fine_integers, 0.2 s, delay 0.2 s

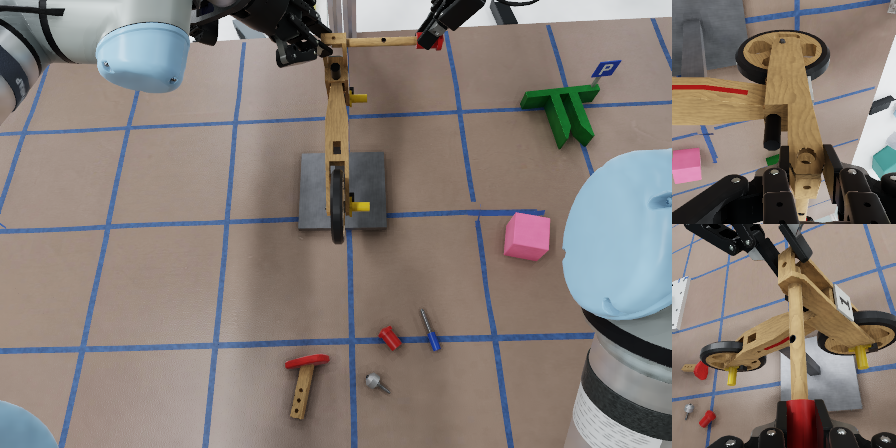R 683 -128 321, -32 59 -74, 91 -2 -41, 21. L 681 21 322, 26 -51 -82, 95 -2 31, 26. Camera 179 -17 801, 41 4 -91, -2 -100 -6
68273,-12758,32100,-18406,-15660,-1895,2146,68134,2105,32160,18985,17009,-2068,2621

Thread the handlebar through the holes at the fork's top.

68345,-11719,32092,-18405,-15666,-1905,20,68135,2106,32160,18985,17009,-2067,0
